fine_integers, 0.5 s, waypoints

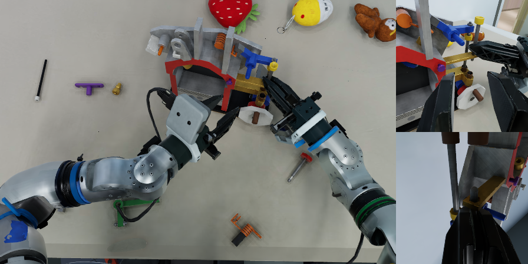R 372 -166 155, 78 62 9, -63 78 -1, 5. L 315 -87 173, 72 -68 -16, -67 -73 9, 30. Camera 80 -42 663, 36 0 -93, 0 -100 0
37180,-16581,15508,-5042,14137,5426,522,31536,-8682,17345,19389,-6730,15981,3041

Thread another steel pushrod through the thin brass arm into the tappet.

37180,-16581,15508,-5041,14138,5426,0,32732,-13230,19064,23216,-5048,15545,2930
